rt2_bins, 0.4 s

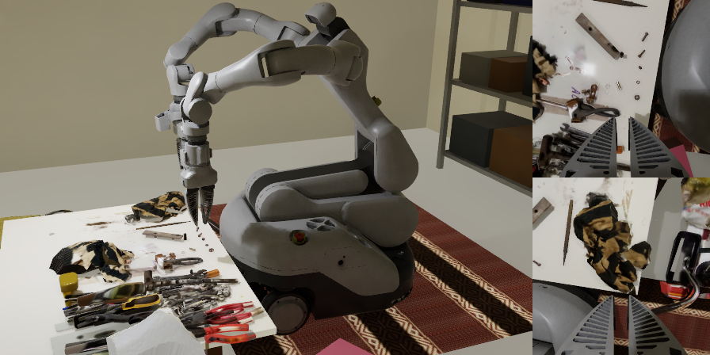R 429 -244 143, 0 0 -100, 25 -97 0, 21. L 444 201 125, 0 0 -100, -97 -23 0, 20. Base. Camera 670 1800 844, -24 -91 -34, -97 26 0

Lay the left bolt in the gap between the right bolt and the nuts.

0 128 128 128 128 128 128 207 129 133 130 128 128 133 210 128 128 128
